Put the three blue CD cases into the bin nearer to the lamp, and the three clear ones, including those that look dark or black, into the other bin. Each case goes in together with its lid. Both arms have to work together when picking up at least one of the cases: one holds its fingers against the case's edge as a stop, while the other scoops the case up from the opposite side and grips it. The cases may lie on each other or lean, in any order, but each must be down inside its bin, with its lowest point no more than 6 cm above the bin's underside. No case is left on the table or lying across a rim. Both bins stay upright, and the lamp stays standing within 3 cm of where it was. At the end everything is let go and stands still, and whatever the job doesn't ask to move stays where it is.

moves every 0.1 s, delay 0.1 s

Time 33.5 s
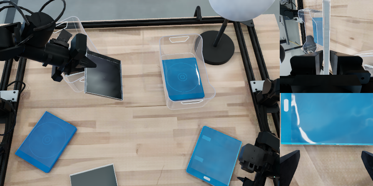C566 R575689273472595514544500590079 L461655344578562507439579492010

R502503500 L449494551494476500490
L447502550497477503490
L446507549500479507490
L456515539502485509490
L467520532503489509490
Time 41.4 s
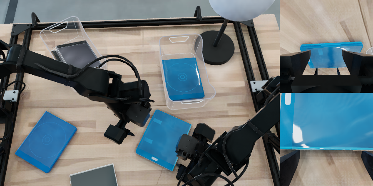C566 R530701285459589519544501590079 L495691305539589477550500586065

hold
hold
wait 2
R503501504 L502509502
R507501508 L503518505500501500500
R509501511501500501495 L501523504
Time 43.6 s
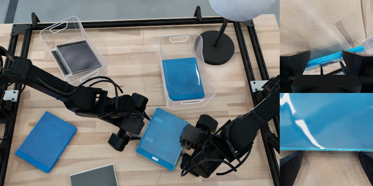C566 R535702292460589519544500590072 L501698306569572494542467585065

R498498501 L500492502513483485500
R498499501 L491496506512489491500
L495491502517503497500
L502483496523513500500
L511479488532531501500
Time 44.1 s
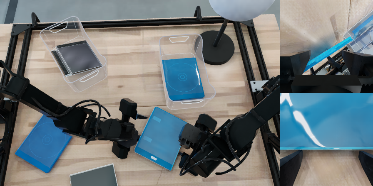C566 R533701293458589520544501590072 L501693306580556521523438575065

L516482484536542502500
L515487479536549501489
L512489478532550498489
L506495483523544496473
L503499489516538495479
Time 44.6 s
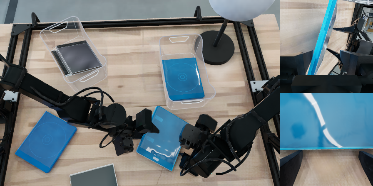C566 R534701292458589520544500590072 L508686297583555487555417500051

L499503494507526498466
L499503498502518500477
L499501499499508500474
L500499499500503500485
R503496499 L499495499500500500486
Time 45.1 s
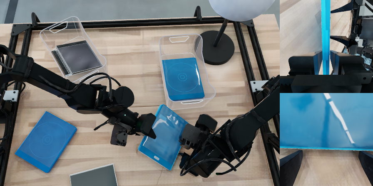C566 R534701292458589520544500590072 L508687295575555463549416475014

R506492497 L499489500500500500486
R511483494 L499480500500500500486
R513475493 L500473499
R508483496 L500482500
R503494498 L500494500
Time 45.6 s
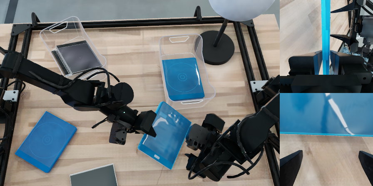C566 R538695291458589520544500590072 L508679295575555463549417475014

hold
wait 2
R500496500500498500500 L499493500
R501492500500495499500 L498487500501502501490
R502486498500485498500 L491482502506507503490
R502481497499477497500 L485480504510512505490
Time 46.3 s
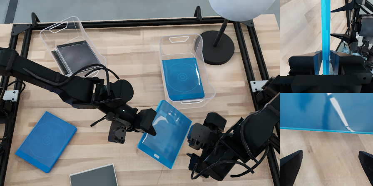C566 R538691290458589518539500592072 L507675295573557463550418473014

R503477497500469499500 L483475513516516503490
R503475497500464501500 L485471520519518500490
R503478498500468502500 L502464535519510494490
R502482498500474503500 L518460545517501489490
R502490498500484503500 L529464551506487493490
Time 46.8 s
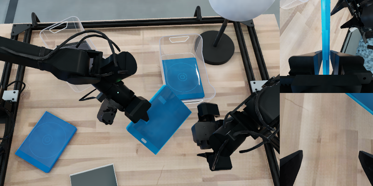C566 R540681289456590494488501599072 L504660305565567464540430441014

R502496499501489503500 L532470551496477498490
R501499499500495501500 L530482548485470503490
L527491546481467506490
L527500547481466507490
L528506549484466507490
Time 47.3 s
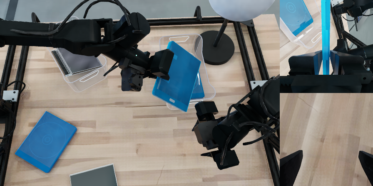C566 R540679289455588488475500597072 L518650331575565488561425474014

L527516544490473505490
L525525536495480504490
L521535519499491503490
L518540507500497501490
L512536501
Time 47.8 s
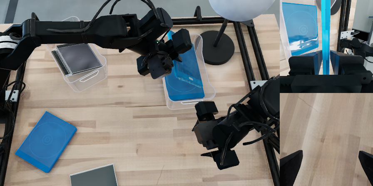C566 R540679289455588488475500597072 L529662349571570507570428507014

L508531500
L505525500
L503521500
L502516499
L501511500
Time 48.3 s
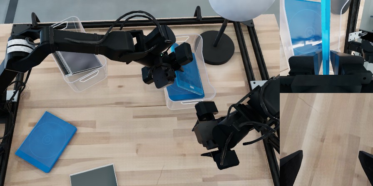C566 R540679289455588488475500597072 L532676349571570507570428506014

L503502501500500501520
L505496501500500501520
L500493504500500504533
L493494506500500507519
L487497509499500509514
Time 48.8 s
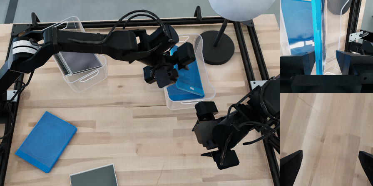C566 R540679289455588488475500597072 L533676350569572507572431507044

L483500509499500509505
L484503507499500509500
L486502506500500507500
L493500504500500504500
L497501501
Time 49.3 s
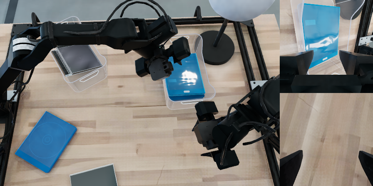C566 R540679289455588488475500597072 L526675353559581506581441508053

hold
hold
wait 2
L495495497499498501500
L491490494498497501500
L480492478494489505500
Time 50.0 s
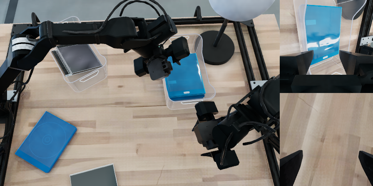C566 R540679289455588488475500597072 L524674353557582506581443509053

L470497467490481509500
R494500497 L460504454487474512505
R489500494501500500500 L455509449487470512505
R476504486502500498500 L452511446488468510506
R465506479502501497500 L451512445490468509500
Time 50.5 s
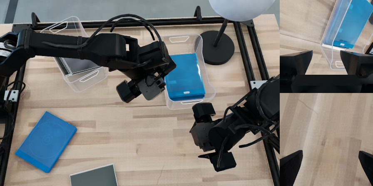C566 R537679287456589489476500597072 L507674332541591511577460550058

R451508472 L451511444491469506507
R443509468 L451510444492470504506
R440510466 L450511443493472501508
R441511466499499502500 L449512442494473500506
R451511471498499503500 L447513444495474498507
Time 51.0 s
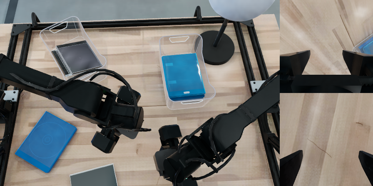C566 R512685271457590491476499597072 L483679302527595517543473586068

R459511477498499503500 L447513445495475496505
R475511486 L446514445494477493506
R487511492 L448513444493479491500
R496507497 L449512444489480489500
R499503499 L450511444487480488500
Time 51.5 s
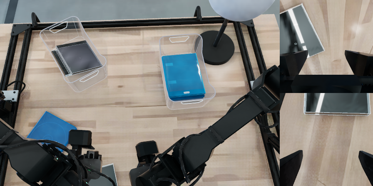C566 R498691263455589489475500597072 L458685273531593520502478598077

L457512453486483490500
L464511461487486492500
L477512476491492495500
L487510485495495497500
L496507496498498499500
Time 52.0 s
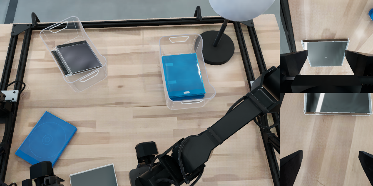C566 R498691262455589489475500597072 L441690253542590512477498597077

L499502499
hold
hold
hold
L501507500
L501514499500499500500
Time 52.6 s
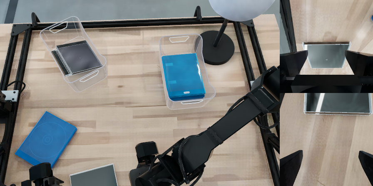C566 R498691262455589489475500597072 L441692252543590511476499597077

L501520500
L501521500
L501517500
L501513500
L506507502
